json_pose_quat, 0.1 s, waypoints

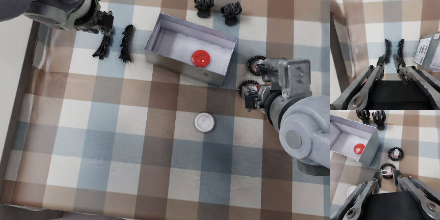R 504 -198 30, 48 13 -87, 26 -97 0, 31. L 591 148 58, 25 -2 -97, -5 -100 0, 24. Camera 247 -39 745, 25 4 -97, 11 -99 -1
{"right": {"position": [0.504, -0.198, 0.030], "rotation": [0.034, -0.958, -0.125, -0.256], "gripper": 0.031}, "left": {"position": [0.591, 0.148, 0.058], "rotation": [0.005, 0.992, -0.024, 0.125], "gripper": 0.024}}

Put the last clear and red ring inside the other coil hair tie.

{"right": {"position": [0.504, -0.200, 0.022], "rotation": [0.035, -0.958, -0.125, -0.257], "gripper": 0.045}, "left": {"position": [0.591, 0.148, 0.057], "rotation": [0.002, 0.992, -0.024, 0.124]}}
